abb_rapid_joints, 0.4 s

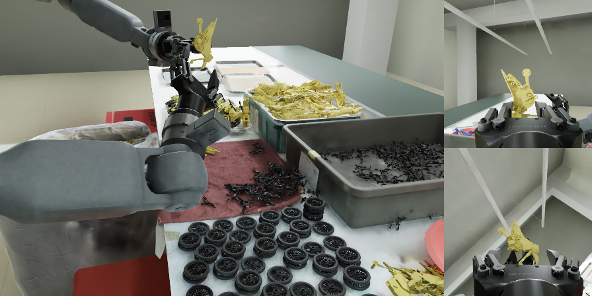R joints -39 77 -4 57 73 -19 -64, 568 59 288, 28 84 46, 69 15 -71, 75. L joints 6 -35 61 -70 -87 -31 56, 573 99 307, 28 -95 11, -96 -28 -1, 37. Camera 453 -701 421, 19 90 -39, 98 -20 0
T_ROB_R: MoveAbsJ [-38.7,77.2,-3.9,57.4,72.8,-19.0,-63.8], vmax, fine, tool0;
T_ROB_R: g_MoveTo 75.3;
T_ROB_L: MoveAbsJ [5.6,-34.8,61.1,-70.4,-87.1,-31.0,56.0], vmax, fine, tool0;
T_ROB_L: g_MoveTo 37.5;

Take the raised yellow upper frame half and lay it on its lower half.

T_ROB_R: MoveAbsJ [-38.5,77.9,-3.9,57.9,73.3,-19.6,-62.0], vmax, fine, tool0;
T_ROB_R: g_MoveTo 74.5;
T_ROB_L: MoveAbsJ [5.7,-34.8,61.0,-70.3,-87.1,-31.1,56.1], vmax, fine, tool0;
T_ROB_L: g_MoveTo 26.7;
